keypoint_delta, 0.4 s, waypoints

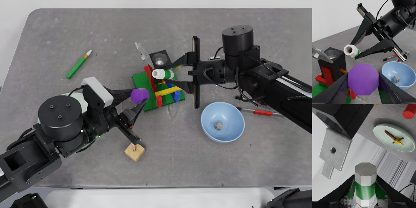R 31 487 339, -88 41 24, 1 52 -86, 24. L -39 450 251, 70 27 66, 69 -3 -72, 33. Camera 713, 0 89 46, 100 0 0

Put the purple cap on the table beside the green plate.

R512492535519524509516502550 L501511537456531533499528483
